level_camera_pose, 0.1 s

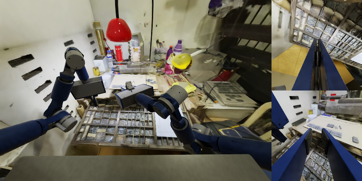R -67 344 400, -45 41 79, 87 1 49, 21. L -249 436 368, -1 100 0, 94 1 35, 2. Base. Head 0 42. Camera 513, -1 66 75, 100 1 0
R483586350455541579587501549021 L438609342499600500594501535002 B500500500 E500500

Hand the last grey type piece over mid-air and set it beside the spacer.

R483586350455541579587501549022 L438609342499600500594501535000
